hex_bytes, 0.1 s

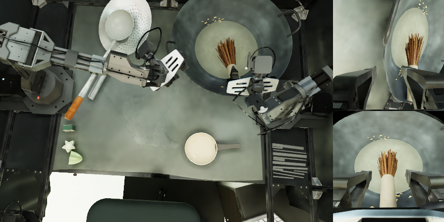R 256 779 323, -4 54 84, 100 0 5, 53. L 57 820 326, 51 77 39, 61 -64 47, 40. Camera 1012, 1 98 22, 100 -1 0

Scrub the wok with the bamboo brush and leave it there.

done
